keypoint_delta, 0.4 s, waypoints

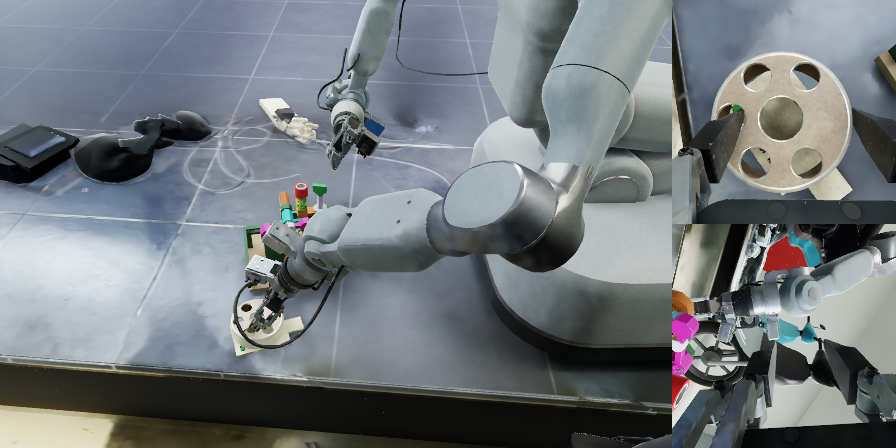R 8 611 909, -10 -7 -99, 50 -87 1, 40. L -154 827 683, -51 85 16, 31 1 95, 81. Camera 873, 0 65 76, 100 0 0

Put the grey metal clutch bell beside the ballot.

R500500500502496500498504500 L501511499487500460512500539
